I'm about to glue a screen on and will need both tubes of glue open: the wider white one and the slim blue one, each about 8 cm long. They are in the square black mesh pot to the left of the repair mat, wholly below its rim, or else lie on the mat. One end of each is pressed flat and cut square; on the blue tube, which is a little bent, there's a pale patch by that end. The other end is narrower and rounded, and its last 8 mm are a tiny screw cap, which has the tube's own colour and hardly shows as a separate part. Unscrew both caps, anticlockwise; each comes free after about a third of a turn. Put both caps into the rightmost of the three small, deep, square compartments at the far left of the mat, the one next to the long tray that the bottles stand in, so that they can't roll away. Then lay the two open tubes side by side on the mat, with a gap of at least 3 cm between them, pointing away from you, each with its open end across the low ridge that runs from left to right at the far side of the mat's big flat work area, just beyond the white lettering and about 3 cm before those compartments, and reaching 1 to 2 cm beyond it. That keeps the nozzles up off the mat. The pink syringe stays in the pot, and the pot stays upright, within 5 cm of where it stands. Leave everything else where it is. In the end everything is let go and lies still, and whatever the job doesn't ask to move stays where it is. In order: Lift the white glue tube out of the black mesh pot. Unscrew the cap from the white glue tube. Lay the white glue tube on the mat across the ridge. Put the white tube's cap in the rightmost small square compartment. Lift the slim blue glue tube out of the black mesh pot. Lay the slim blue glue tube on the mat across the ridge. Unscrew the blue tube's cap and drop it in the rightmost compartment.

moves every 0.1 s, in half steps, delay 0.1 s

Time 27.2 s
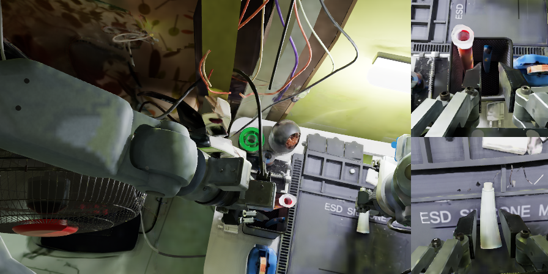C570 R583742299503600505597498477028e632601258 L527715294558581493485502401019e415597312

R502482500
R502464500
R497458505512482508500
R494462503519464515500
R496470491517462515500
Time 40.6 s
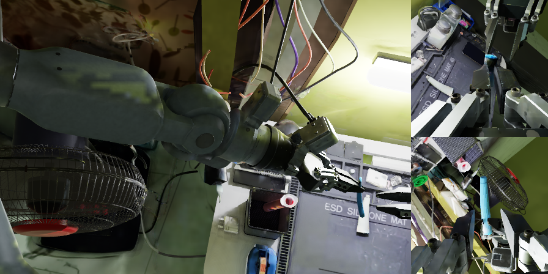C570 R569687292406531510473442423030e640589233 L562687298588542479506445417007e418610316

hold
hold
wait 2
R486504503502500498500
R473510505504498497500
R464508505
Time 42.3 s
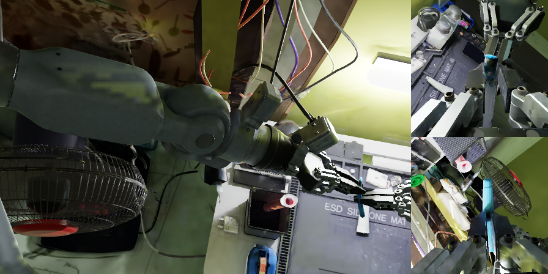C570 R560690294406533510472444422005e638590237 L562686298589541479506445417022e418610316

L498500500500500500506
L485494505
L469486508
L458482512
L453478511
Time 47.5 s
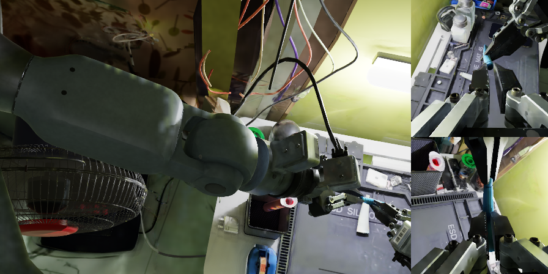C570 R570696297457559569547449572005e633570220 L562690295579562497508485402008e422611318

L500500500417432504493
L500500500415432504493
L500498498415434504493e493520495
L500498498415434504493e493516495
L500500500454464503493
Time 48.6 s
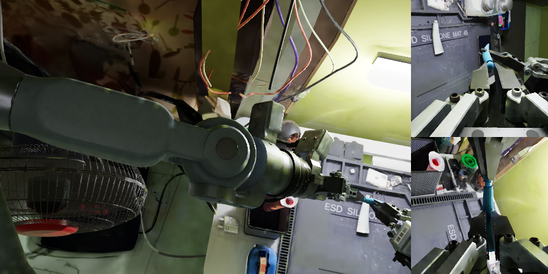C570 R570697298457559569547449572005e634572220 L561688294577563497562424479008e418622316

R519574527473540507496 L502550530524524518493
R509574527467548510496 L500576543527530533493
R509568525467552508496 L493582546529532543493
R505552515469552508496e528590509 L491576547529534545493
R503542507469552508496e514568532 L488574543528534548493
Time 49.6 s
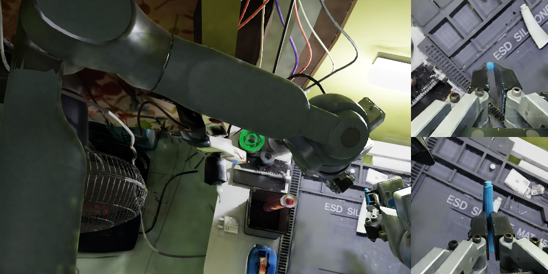C570 R579722299502590543597488522005e641597234 L558723310519598504558492419008e461610325

R511492486469544506496 L560544545510512469493
R514490487467542508496 L555530530502502459493
R517486491469540510496 L548524507496500458493
R518486497475534509496 L536528495497506474493e490526500
R516490497479526508496 L519536494499508494493e520510498
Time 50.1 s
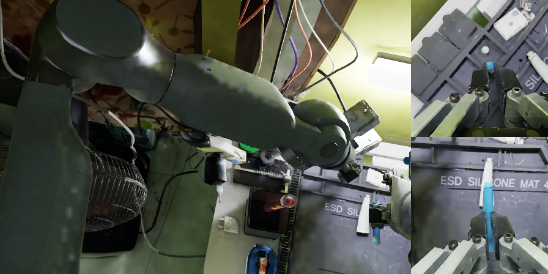C570 R581721291504599511599498485005e639594240 L571732318543590508547485413008e462621325

R511494502491512504496e503506495 L512522500502506500493
R507496507e503510495 L501508504
L496504501
hold
hold
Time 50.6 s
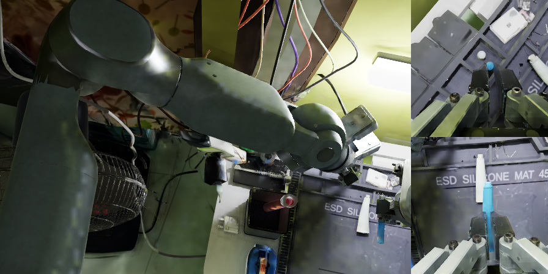C570 R583720291502600505597499477005e639594239 L573736318545589507544484412008e464622324

L500510500
L502520500
L502522500
L502518500
L502508500500500502514
L502502500500500502512e510490500
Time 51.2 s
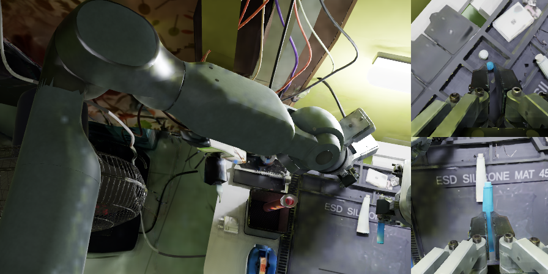C570 R583720291502600504597499478005e639594239 L574739318545589507544485412008e465624324

L500500500500500500510
L499500504
L494488501
L490474502
L482438500504500499500
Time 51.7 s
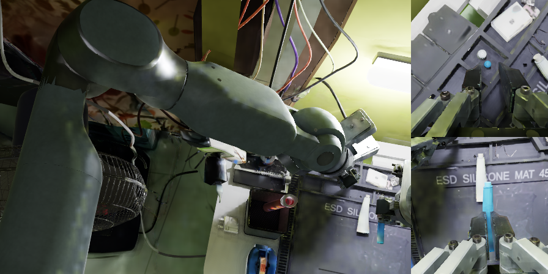C570 R583720291502600504597499478005e639594239 L573738318545589507545485412018e464622324

L476408494509498496500
L457392480505500495500
Re504512499 L440394463498504498500
Re504512497 L429404461496504501540
L431410458496504501540
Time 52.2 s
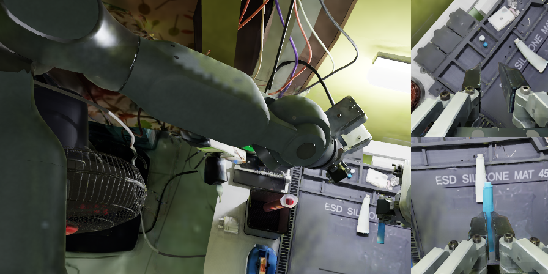C570 R583720291502600504597499478005e639595240 L562716315546588510545486412024e450608324

R479518516 L431424460498502500540
R457538533502498502496 L440430465500502500540
R443550544504496501496 L449442467498502500540e450438475
R442552546504496501496 L456448474498502500529e460438473
R447550541e472554567 L462460481500502500514
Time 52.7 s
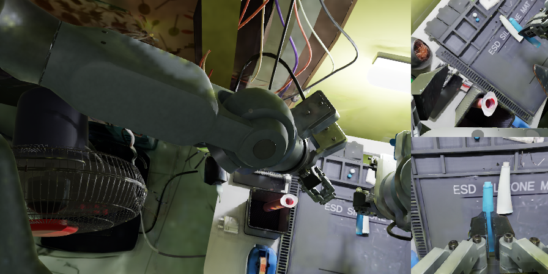C570 R574727297501600506598500480005e635598252 L546699307545589507545484412092e434594319

R458546535e479558551 L468470484
R476546521496506499496 L483484487
R490542510493508497496 L495494495e505474493
R503532506495506497496 Le513472495
R503522504e506538497
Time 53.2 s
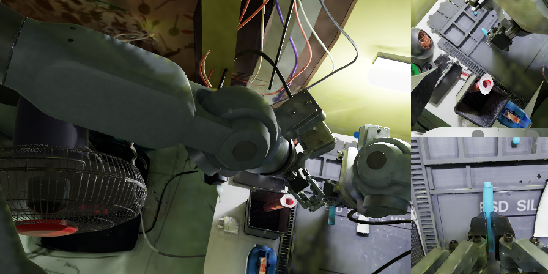C570 R566738302502600504598499478005e628607265 L541694305545589507544484412101e428588316

R503516504e510538490
R500516500
R501508504
R501502504 Le508486498
R501500504500502500520 Le509484496
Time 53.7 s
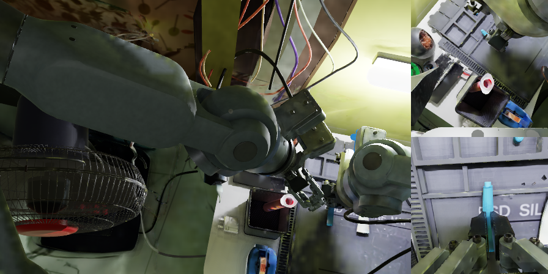C570 R566742302502600504597498478005e629612264 L541694305545589507544484412101e429586315

R500500502500502500520
R500482502500502500516
R502464502500500500505e516500479
R512442498507494505500e539490439
R518430490511490512500 Le511482496
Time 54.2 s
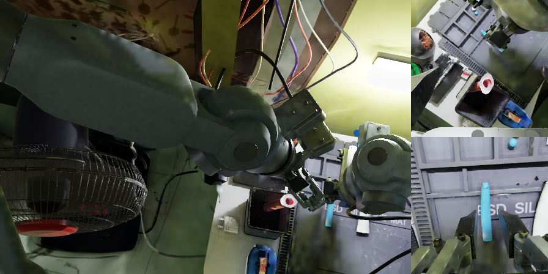C570 R567737303502600504598499478024e631611260 L541694305545589507544485412101e430584315

R542430465505494507540 Le511480496
R564436453500500500540
R567448448495502497540
R563454455495504497540
R552462463497504496536
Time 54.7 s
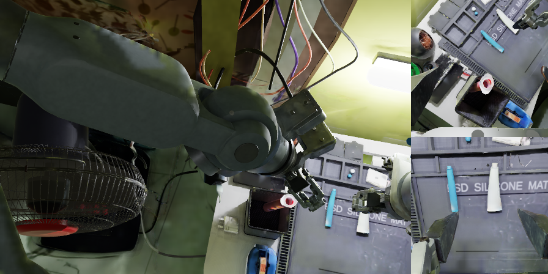C570 R581721294500600506598501480072e642606237 L541694305545589507544485412101e431582314

R546468466497504496523
R535476471498502498509
R530480478498502498500 Le509484496
R516490487e502492479 Le509486496
R505496495
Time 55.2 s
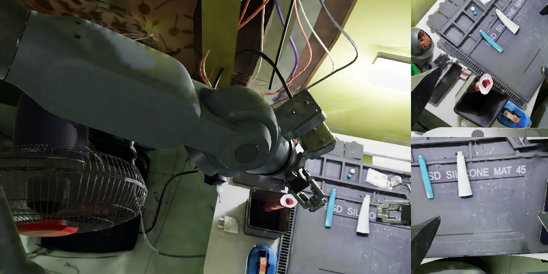C570 R591715287502600504597499477101e645605222 L541694305545589507544484412101e432581314

hold
hold
hold
hold
hold
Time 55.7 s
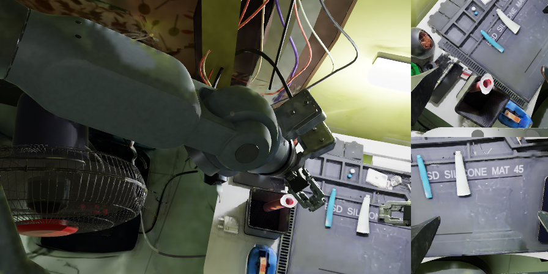C570 R592714287502600504597499477101e645604221 L541694305545589507544485412101e432580314

hold
hold
hold
hold
hold
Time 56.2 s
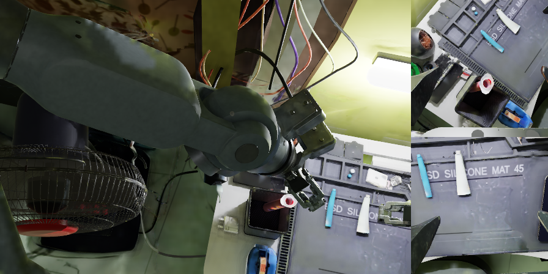C570 R591715287502600504597499477101e645604221 L541694305545589507544485412101e432580314

hold
hold
hold
hold
hold
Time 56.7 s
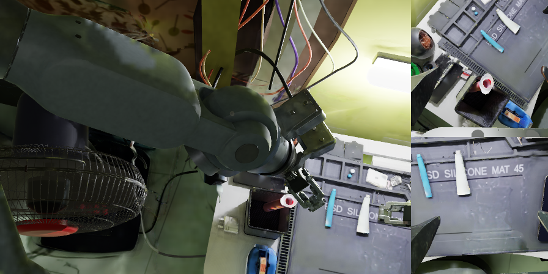C570 R591715287502600504597499477101e645604221 L541694305545589507544484412101e432580314

done
